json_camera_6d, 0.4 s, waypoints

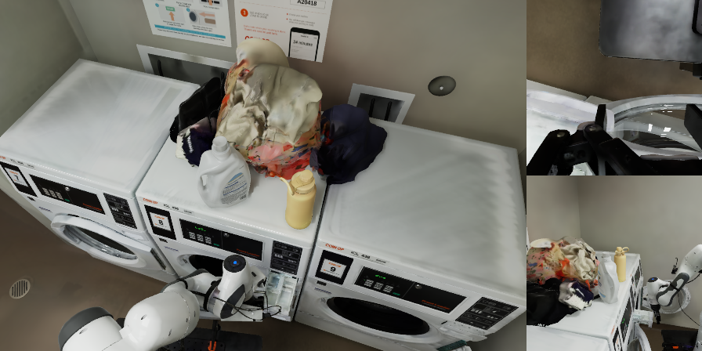R -61 504 1242, 7 72 69, -100 2 8, 72. Camera 1077, 0 -57 -82
{"arm": {"position": [-0.061, 0.504, 1.242], "rotation": [-0.048, 0.698, -0.715, -0.996, 0.017, 0.084], "gripper": 0.072}}

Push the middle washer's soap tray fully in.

{"arm": {"position": [0.003, 0.533, 1.238], "rotation": [-0.254, 0.733, -0.631, -0.967, -0.196, 0.161], "gripper": 0.072}}
